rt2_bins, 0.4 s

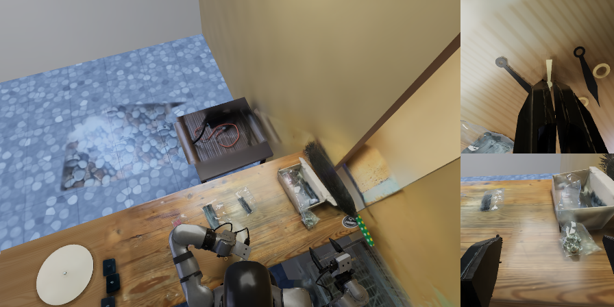R 169 -281 128, 89 38 -25, 38 -92 -5, 80. L 181 62 13, -1 1 -100, -91 41 1, 5. Camera 56 47 1041, 48 0 -88, -1 -100 0

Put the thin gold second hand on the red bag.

0 128 128 128 128 128 128 0 130 128 155 128 128 129 255
